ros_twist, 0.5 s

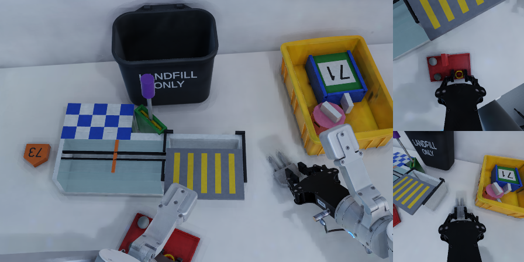R 522 -217 46, 74 34 -57, 42 -91 0, 20. L 384 21 20, 37 -21 -90, -49 -87 0, 28. Camera 203 -19 744, 51 -2 -86, -4 -100 0

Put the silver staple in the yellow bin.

right_twist: {linear: {x: -0.001, y: 0.000, z: -0.001}, angular: {x: 0.00, y: 0.00, z: 0.00}}
right_gripper: {position: 0.063}
left_twist: {linear: {x: 0.000, y: -0.002, z: -0.001}, angular: {x: 0.01, y: 0.00, z: 0.00}}
left_gripper: {position: 0.000}
